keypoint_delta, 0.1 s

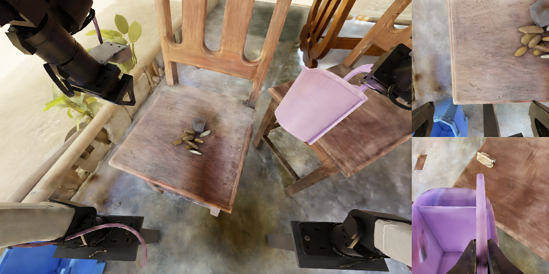R 370 275 312, 9 73 68, 83 32 -46, 8. L -222 296 293, 9 97 24, 93 0 -37, 80. Camera 1034, -2 86 51, 100 2 0

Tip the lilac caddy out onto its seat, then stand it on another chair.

R549472525583439525569430528 L584554520490508458494506486
